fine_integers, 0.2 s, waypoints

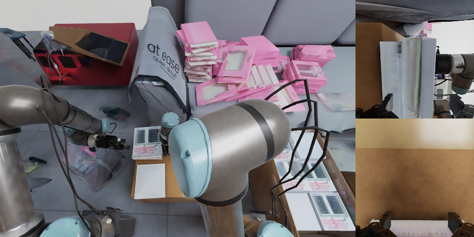R 413 67 -91, -1 17 -99, -100 -2 0, 87. L 400 268 -38, -12 -99 0, 0 0 100, 87. Camera 67 -28 778, 53 2 -85, 2 -100 -1
41325,6699,-9091,-21544,21136,1879,8722,39962,26842,-3834,15736,-904,-924,8691

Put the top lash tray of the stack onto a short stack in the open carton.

41280,8617,-9159,-21571,21054,1891,8724,39884,26861,-3936,15702,-883,-966,8689
